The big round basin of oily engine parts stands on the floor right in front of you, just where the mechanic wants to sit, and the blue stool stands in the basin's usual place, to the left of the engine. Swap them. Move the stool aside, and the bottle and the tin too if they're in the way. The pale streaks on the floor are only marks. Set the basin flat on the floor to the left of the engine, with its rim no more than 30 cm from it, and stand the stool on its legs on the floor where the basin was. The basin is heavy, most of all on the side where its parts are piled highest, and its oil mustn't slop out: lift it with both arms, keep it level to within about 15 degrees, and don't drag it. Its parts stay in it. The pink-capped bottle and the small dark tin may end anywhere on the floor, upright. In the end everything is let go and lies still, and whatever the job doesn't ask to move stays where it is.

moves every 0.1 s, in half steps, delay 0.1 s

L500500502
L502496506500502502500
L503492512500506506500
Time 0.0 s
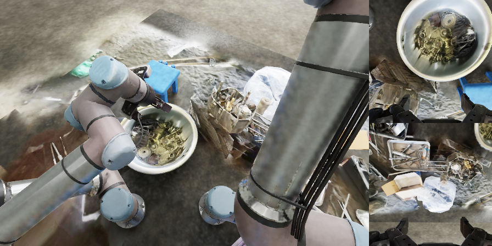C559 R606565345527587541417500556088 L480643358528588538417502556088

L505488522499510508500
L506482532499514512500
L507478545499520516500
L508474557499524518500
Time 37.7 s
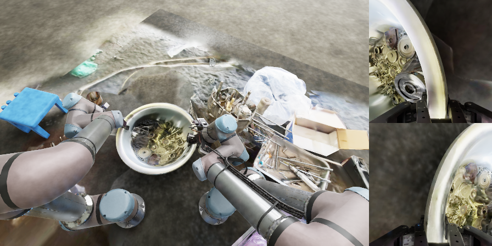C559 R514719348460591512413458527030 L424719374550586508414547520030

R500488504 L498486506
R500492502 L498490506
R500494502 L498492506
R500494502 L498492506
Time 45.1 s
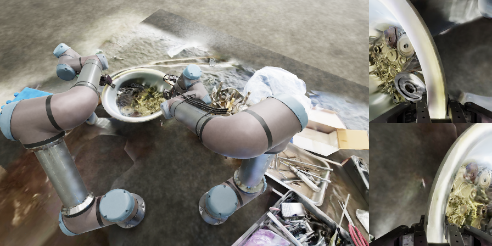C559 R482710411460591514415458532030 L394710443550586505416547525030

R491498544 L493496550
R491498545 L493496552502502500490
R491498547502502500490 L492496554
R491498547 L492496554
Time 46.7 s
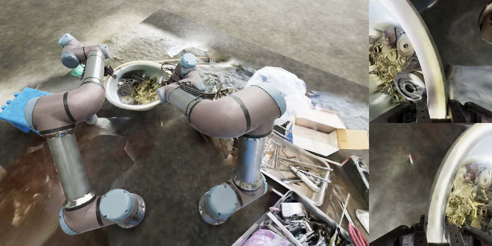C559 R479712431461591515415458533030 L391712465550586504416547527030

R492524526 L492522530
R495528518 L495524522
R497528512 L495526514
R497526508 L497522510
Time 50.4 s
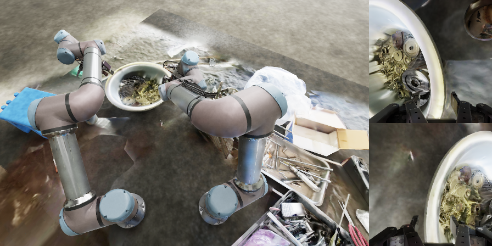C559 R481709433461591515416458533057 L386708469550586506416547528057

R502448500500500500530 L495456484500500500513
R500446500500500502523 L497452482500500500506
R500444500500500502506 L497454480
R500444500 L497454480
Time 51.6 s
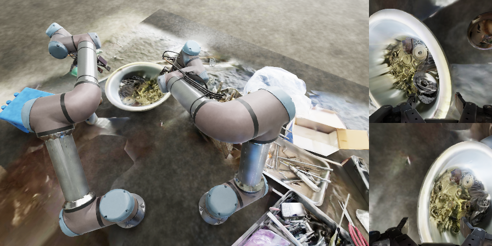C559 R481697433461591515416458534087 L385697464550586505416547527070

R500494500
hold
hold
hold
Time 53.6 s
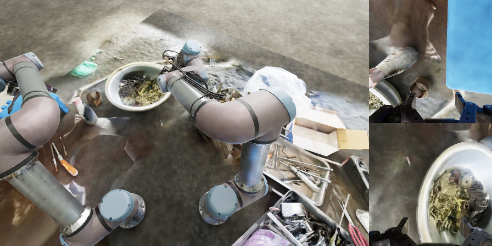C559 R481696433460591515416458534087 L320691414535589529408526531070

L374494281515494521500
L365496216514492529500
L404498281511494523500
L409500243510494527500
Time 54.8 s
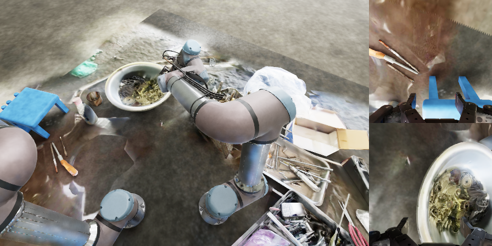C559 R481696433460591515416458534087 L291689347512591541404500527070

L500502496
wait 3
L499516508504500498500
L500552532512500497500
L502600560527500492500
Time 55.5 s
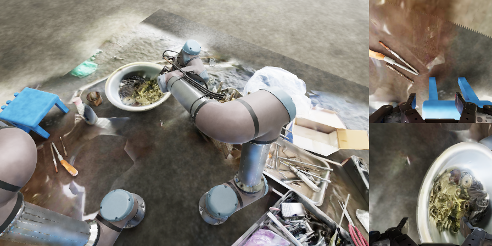C559 R481696433460591515416458534087 L291690347511591541404500527070

L508644585539500489500
L520668596545500485500
L530664590547500485500
L533636570539502487500
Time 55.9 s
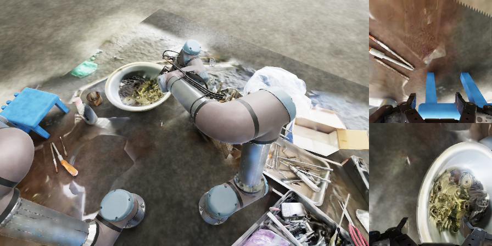C559 R481696433460591515416458534087 L291704356514584553404500527070

L527594546527502492500
L518558527516500495500
L511532513508500497500
L508518507
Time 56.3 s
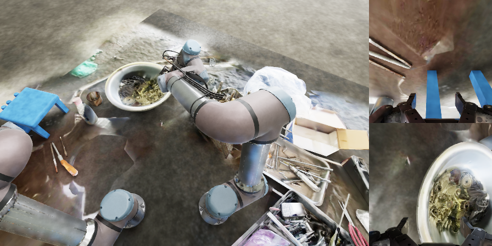C559 R481696433460591515416458534087 L295716362518575563404500527070

L504510502
L504506502
L502506502
L502504500
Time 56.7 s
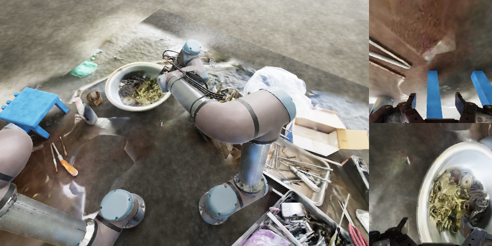C559 R481696433460591515416458534087 L295718363518574564404500527070

L502504500
L502504500
L502504500
L502504500
L502504500
L502504500
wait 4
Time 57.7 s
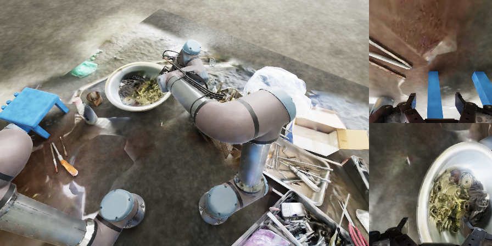C559 R481696433460591515416458534087 L295718363518574564404500527070

hold
L501506510
L505514518
L506520528
L510526533
L510530537
L510530537
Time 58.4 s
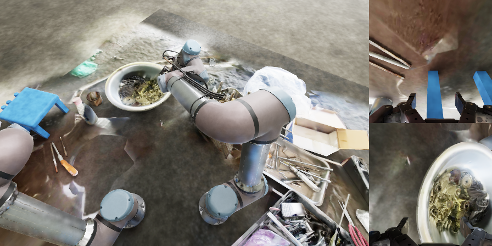C559 R481696433460591515416458534087 L296720366518574564404500527070

L510530537
L512532537
L512532537
L512532537
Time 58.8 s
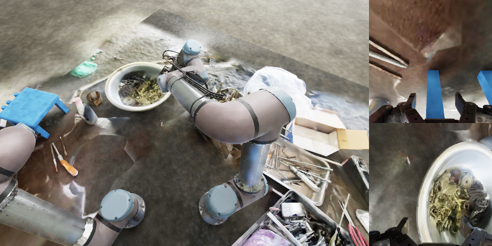C559 R481696433460591515416458534087 L297724370518574564404500527070

L512532537
L512530537
L508522529
L505514520
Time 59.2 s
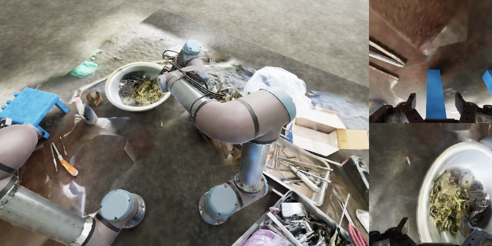C559 R481696433460591515416458534087 L298728374518574564404500527070

L503508512500500500460
L502504506500500500460
L500500504500500500460
hold
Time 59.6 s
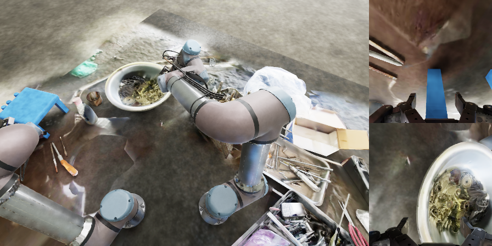C559 R481696433460591515416458534087 L299729376518574564404500527066

L500500502500502500460
L500500502500502500460
L500500500500502500468
L500498500500500500469
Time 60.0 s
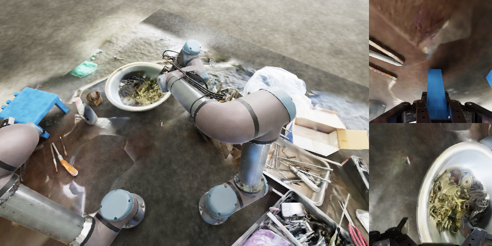C559 R481696433460591515416458534087 L299729376519574564404500527031

L500498500500500500469
L500500500500500500469
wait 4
L500486500502500500490
L500474502504500500490
L500462502508500499490
L500452502510500499490
L498446500510500499490
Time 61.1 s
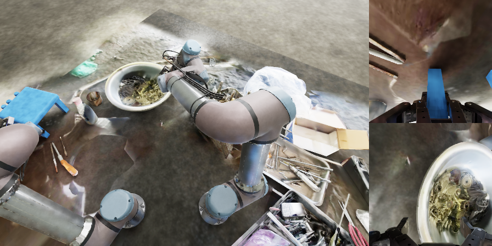C559 R481696433460591515416458534087 L299728376519573565404501528031

L498444500510500499490
L496442500510500499490
L496442502510500499490
L496454502508500499490
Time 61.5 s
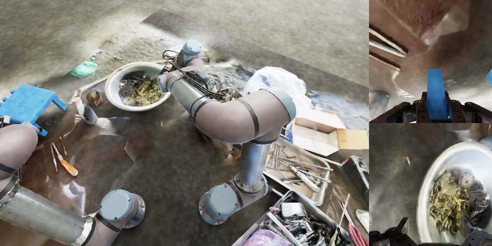C559 R481696433460591515416458534087 L299722376520571568404501528031

L498466502506500498490
L498476500
L498484500
L498488500
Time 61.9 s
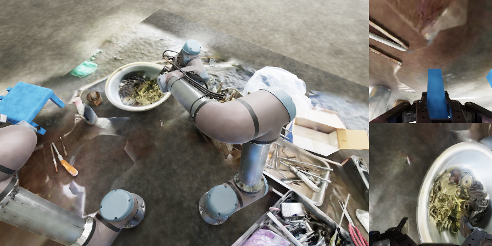C559 R481696433460591515416458534087 L299718376521569570404501528031

L496490500
L496490500
L496492500
L498492500
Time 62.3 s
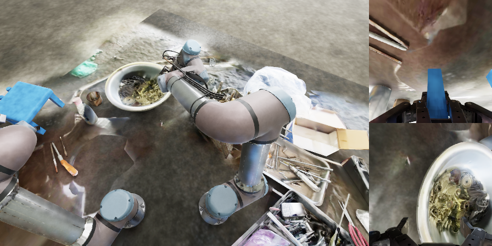C559 R481696433460591515416458534087 L299718376521569570404501528031

L498494500
L498494500
L498496500
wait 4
L502496494
L512492475498504502490
L528488446496508504490
L550486409494514506490
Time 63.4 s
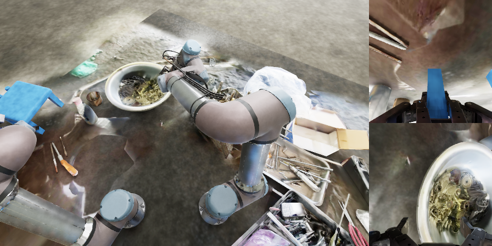C559 R481696433460591515416458534087 L299717375521568570404500528031

L575482373490520505490
L601478340488526505490
L629474312488530505490
L658474292488536503490
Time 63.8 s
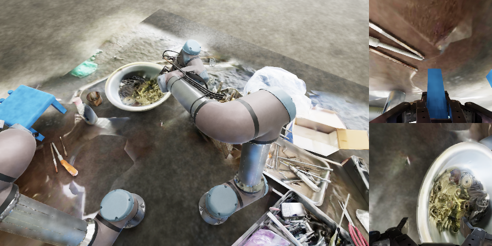C559 R481696433460591515416458534087 L307714362524571566406499535031

L631480336492528501490
L652482328494532500490
L674486323496534498490
L703486311498538496490
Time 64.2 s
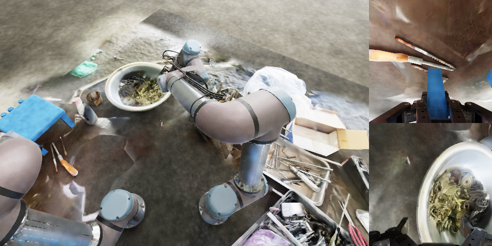C559 R481696433460591515416458534087 L323711340531574559412499547031

L668490349500532496490
L684492350502532494490
L692496356504532494490
L706496357507534492490
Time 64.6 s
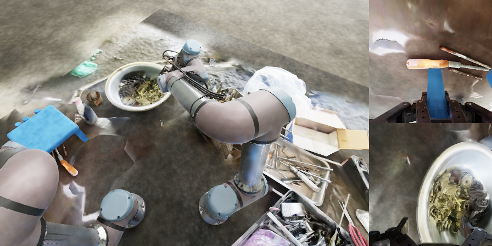C559 R481696433460591515416458534087 L345709320540574554419500559031

L710498364509534493490
L696500381511532491490
L669502405511526493490
L627504430509518493490
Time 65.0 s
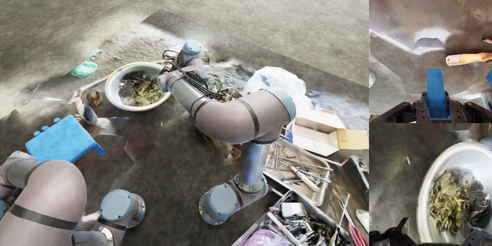C559 R481696433460591515416458534087 L369708304549571550428500570031

L583504455504512494490
L550504475502506496490
L527504486
L515502493
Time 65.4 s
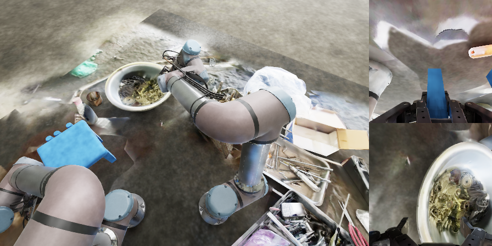C559 R481696433460591515416458534087 L380708298554568549433500574031

L508502497
L506502498
L504504498
L504504498
L504504498
L502504498
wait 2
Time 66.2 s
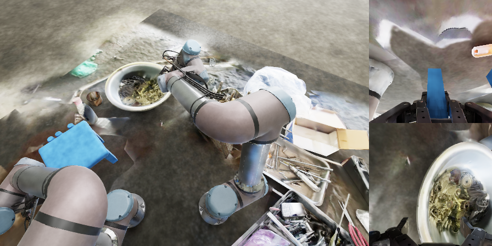C559 R481696433460591515416458534087 L382708297554568549433500574031

hold
L502502504500504500490
L505502518500510500490
L509502541500522500490
L515502569500534500490
L526502596500548500490
L540504623500560500490
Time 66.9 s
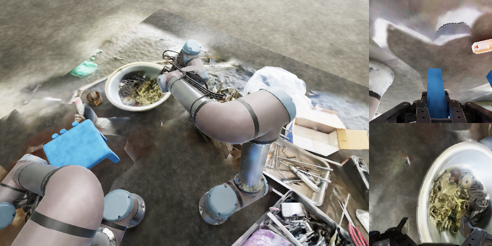C559 R481696433460591515416458534087 L383709301558568545439500579031

L559504644500572500490
L580506660500582500490
L603508667500588500490
L627510671500594500490
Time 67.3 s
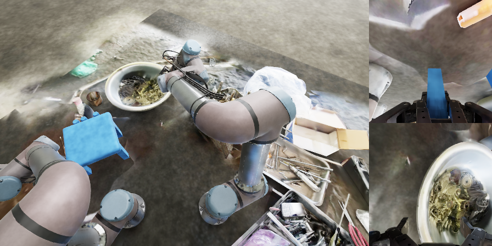C559 R481696433460591515416458534087 L389709317568568527463500593031

L649512664500596500490
L670512656500598500490
L685514639500596500490
L693514619500592500490
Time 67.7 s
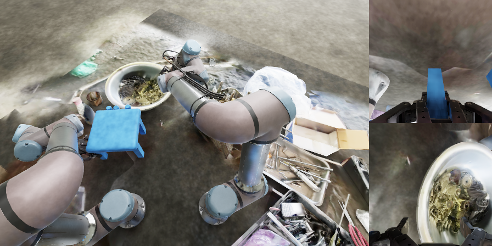C559 R481696433460591515416458534087 L405711337573568499501500600031

L694514597502586500490
L683512576502578500490
L667510555502568500490
L640508539500556500490
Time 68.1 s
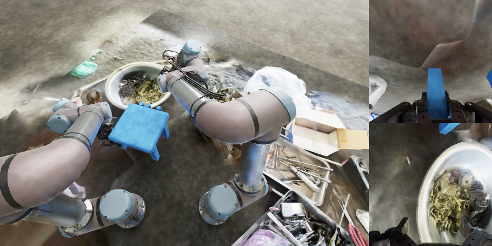C559 R481696433460591515416458534087 L428712349568568473537500593031

L605506525500542500490
L567504515500526500490
L540502509500516500490
L522502505500508500490
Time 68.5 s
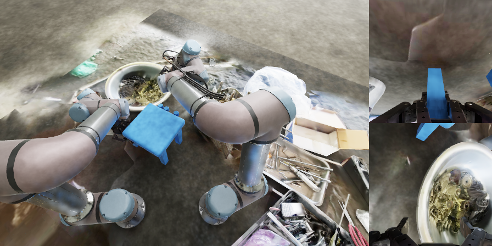C559 R481696433460591515416458534087 L441713353562568461554500584031

L510500503
L506500502
hold
hold
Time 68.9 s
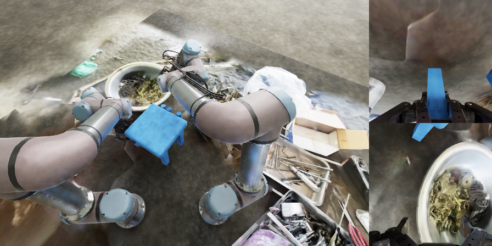C559 R481696433460591515416458534087 L443713353561568459556500583031

hold
L502512502502500502490
L502524504504500504490
L502536502504500506490
L500544500503500508490
L500548500505500508490
L500550500505500508490
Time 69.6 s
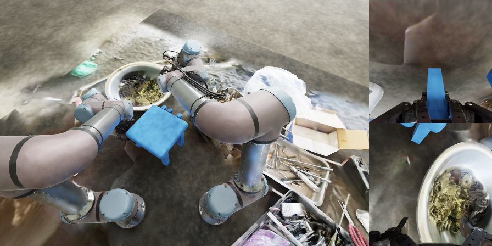C559 R481696433460591515416458534087 L443717354559570460556500583031

L500544500506500506490
L500542500504500504490
L500540500
L500536498
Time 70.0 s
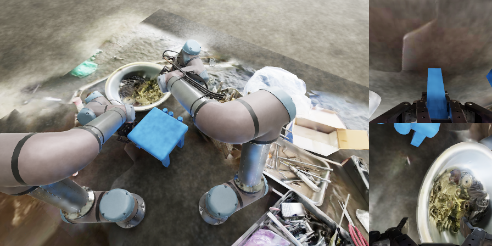C559 R481696433460591515416458534087 L443722354557573462556499583031

L500532498
L500526498
L500520498
L500514498500500500540
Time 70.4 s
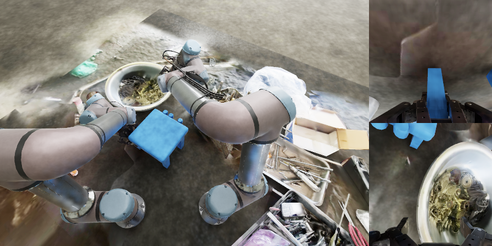C559 R481696433460591515416458534087 L443726354557573462556499583031

L500510498500500500540
L500506498498500500540
L500504498498500500539
L500502498498500500537
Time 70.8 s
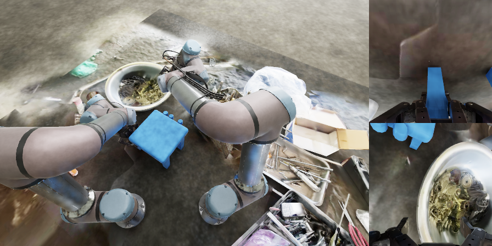C559 R481696433460591515416458534087 L443727354557573462556499583041

L500500498500500500521
L500500500500500500507
hold
hold
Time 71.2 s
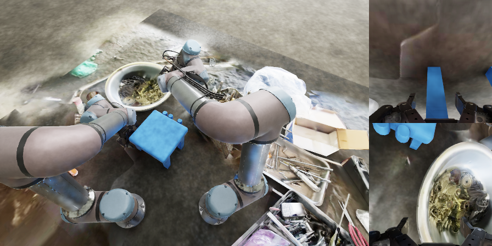C559 R481696433460591515416458534087 L443728354557573462556500583070

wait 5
L494492504500500500517
L485484509500500500517
L477478515500500500517
L471472518500500502517
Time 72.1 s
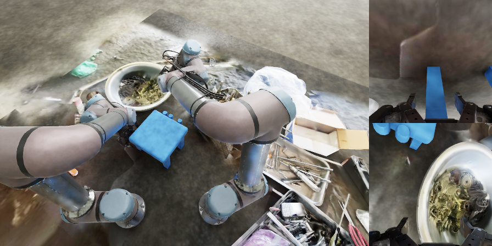C559 R481696433460591515416458534087 L443727354557573462556500583074

L469470520500500502509
L467468520
L467468520
L469470520
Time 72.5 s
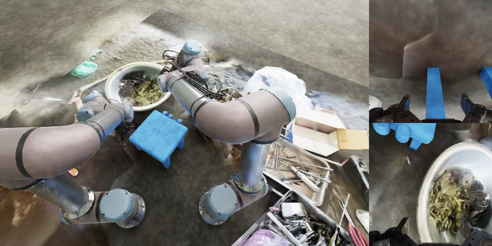C559 R481696433460591515416458534087 L439724357556573462556500583087

L469468520
L471468518
L471466518
L471464518
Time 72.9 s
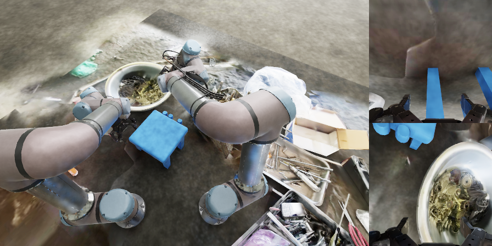C559 R481696433460591515416458534087 L436720359556573462556500583087

L471464518
L469464518
L469464518
L469464518
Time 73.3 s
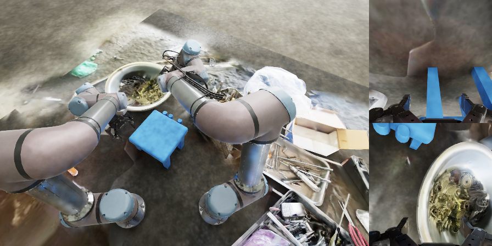C559 R481696433460591515416458534087 L433715361556573462556500583087

L475472512
L483480509
L490488505
L494494502
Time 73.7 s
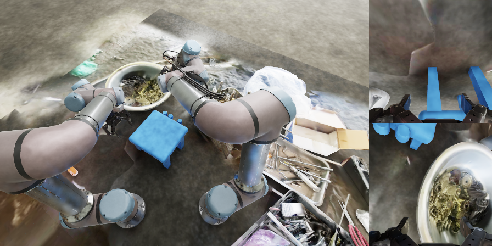C559 R481696433460591515416458534087 L430712363556573462556500583087

L496498500
hold
hold
hold
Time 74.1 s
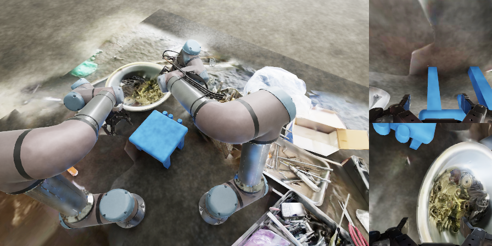C559 R481696433460591515416458534087 L429711363556573462556500583087

hold
hold
hold
hold
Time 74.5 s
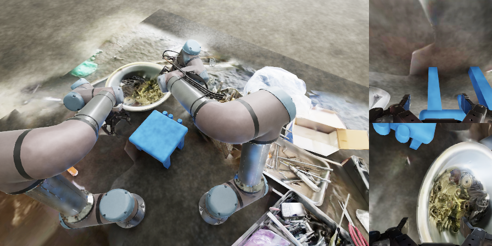C559 R481696433460591515416458534087 L429711363556573462556500583087

hold
hold
hold
hold
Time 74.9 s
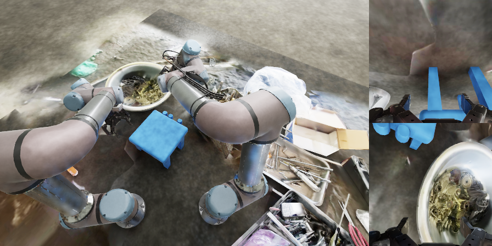C559 R481696433460591515416458534087 L429711363556573462556500583087

hold
hold
hold
hold
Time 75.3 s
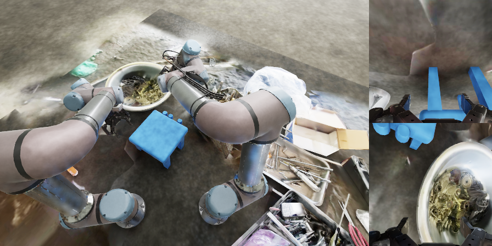C559 R481696433460591515416458534087 L429711363556573462556500583087

done
